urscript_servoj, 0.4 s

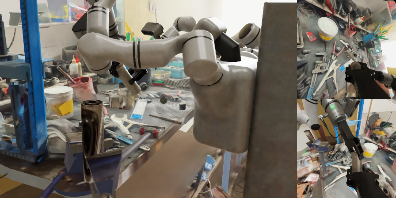R joints 52 86 -90 -107 -101 -77 178, 373 35 153, 29 73 -62, 93 -37 -1, 45. L joints -65 -72 80 88 89 103 -241, 387 71 198, 25 -55 -80, 0 -82 57, 47. Camera -332 928 429, 54 -79 -30, -82 -57 0
servoj([0.9083, 1.4939, -1.5761, -1.8689, -1.7649, -1.3437, 3.0993]) # right
rq_move(69) # right
servoj([-1.1352, -1.2541, 1.3899, 1.5405, 1.5537, 1.7964, -4.2061]) # left
rq_move(63) # left

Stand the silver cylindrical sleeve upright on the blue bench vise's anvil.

servoj([0.9111, 1.4934, -1.5786, -1.8681, -1.7656, -1.3424, 3.1017]) # right
rq_move(0) # right
servoj([-1.1344, -1.2555, 1.3896, 1.5427, 1.5547, 1.7969, -4.2067]) # left
rq_move(246) # left
